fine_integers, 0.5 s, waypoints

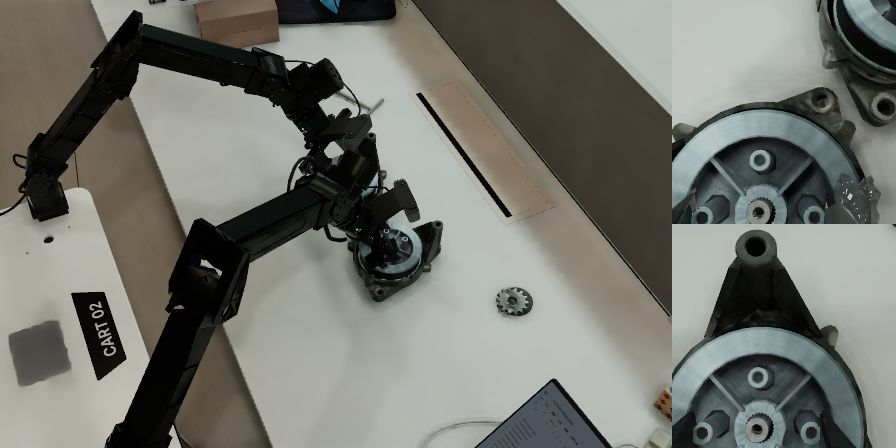R 526 -90 68, 60 -8 -80, -15 -99 -1, 63. L 530 90 69, 38 -51 -77, -81 -58 -2, 63. Camera 96 -806 1182, 26 56 -79, 91 -42 0
52577,-9003,6767,29336,-2293,9855,6273,53025,9014,6922,24098,-12457,8752,6254

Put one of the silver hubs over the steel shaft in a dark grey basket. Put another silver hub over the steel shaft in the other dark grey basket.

52631,-9234,6901,29201,-2374,9900,2223,52845,8811,6914,23963,-12449,8645,2112
